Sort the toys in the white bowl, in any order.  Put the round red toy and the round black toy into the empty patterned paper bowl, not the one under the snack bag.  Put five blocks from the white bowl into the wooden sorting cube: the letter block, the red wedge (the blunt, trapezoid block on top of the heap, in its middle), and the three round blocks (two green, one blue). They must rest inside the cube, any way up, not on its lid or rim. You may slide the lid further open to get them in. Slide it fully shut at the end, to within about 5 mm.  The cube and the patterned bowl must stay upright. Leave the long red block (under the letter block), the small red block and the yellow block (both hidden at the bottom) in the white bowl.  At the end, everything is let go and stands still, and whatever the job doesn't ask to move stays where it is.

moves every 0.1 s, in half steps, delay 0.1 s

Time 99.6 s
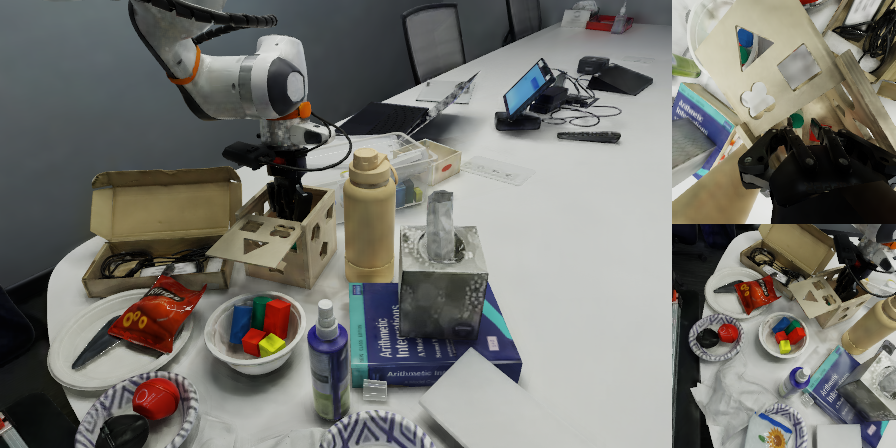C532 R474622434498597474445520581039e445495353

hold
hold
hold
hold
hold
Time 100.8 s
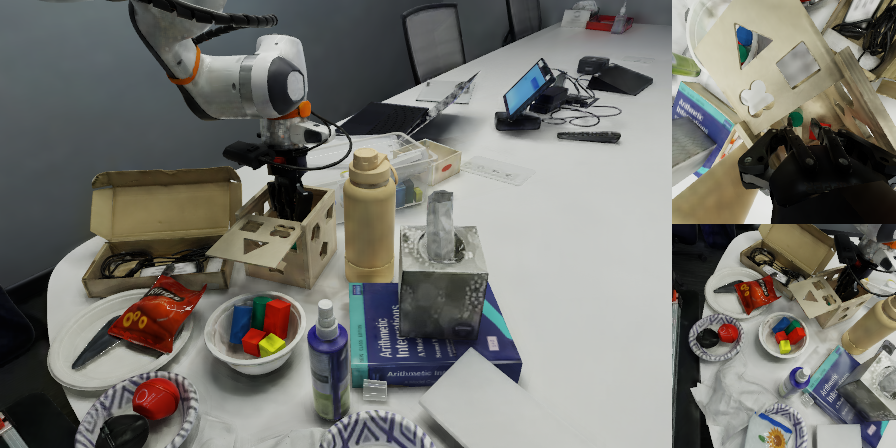C532 R475622435499597475445521581039e444495353

R498422513
R497394510
R492370480499494502461
R487358454502486501461
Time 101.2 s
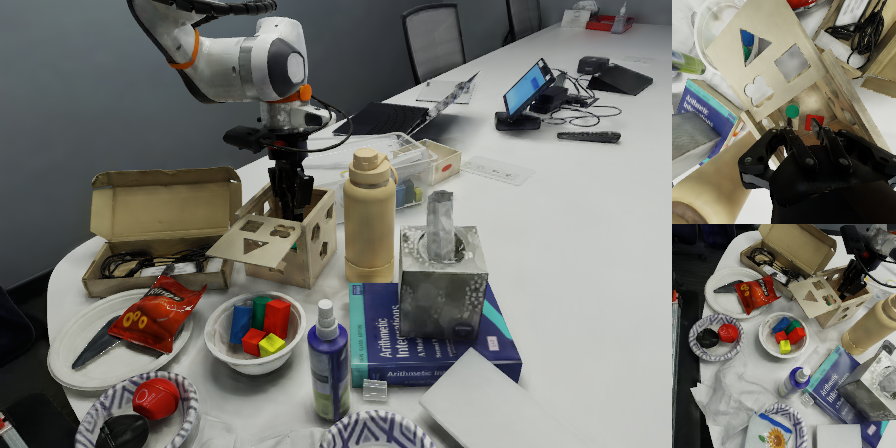C532 R476612438500597475445520581036e443492351

R481366412505478503464
R476378377507470504473
R477418384505476503483
R475438383507476504492
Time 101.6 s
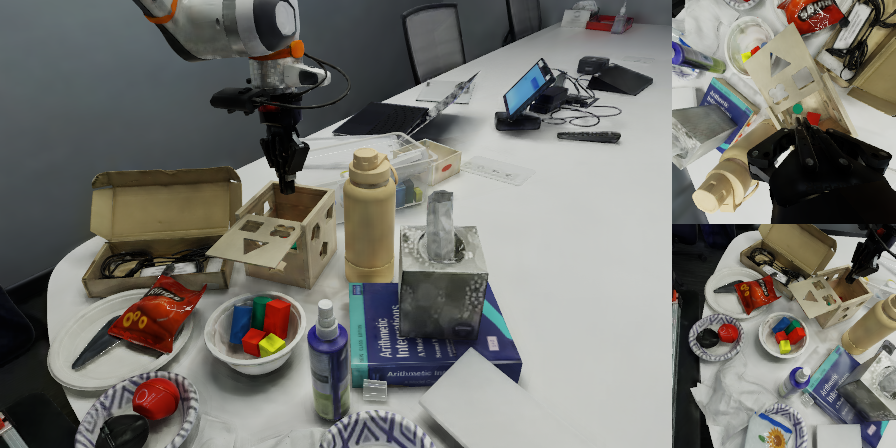C532 R475594430501597478438518576000e440481341

R473454391510474503500
R472460390510472503500
R467462386513470502500
R464464382514470503500
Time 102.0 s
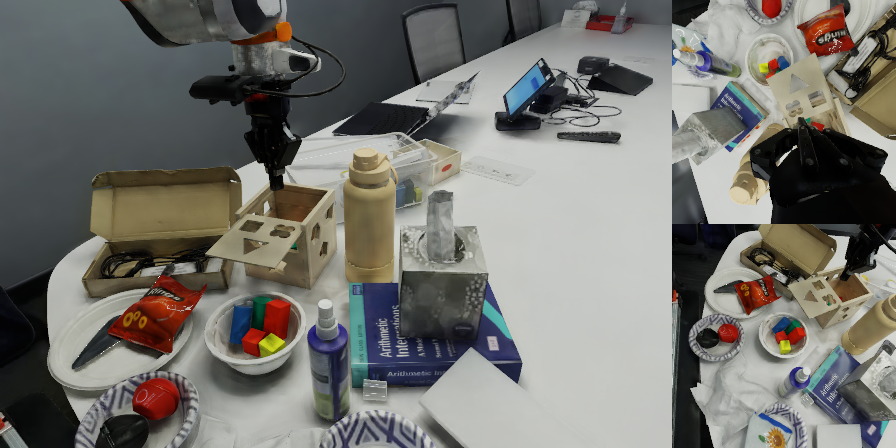C532 R472588419503598481430515569000e436472327

R461466380514468503500
R455480378515468505500
R450494380515468505500
R447504382517470506500
